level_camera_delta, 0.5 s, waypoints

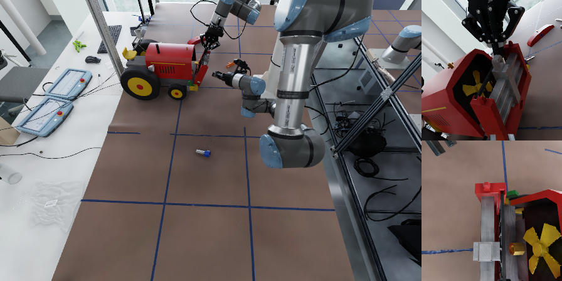R -37 767 1160, -41 88 -23, -91 -40 8, 4. L 22 786 974, -64 34 69, 68 67 30, 16. Camera 1009, 0 83 56, 100 0 0

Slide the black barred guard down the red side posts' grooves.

R500500500500500500510 L500500500500500500501
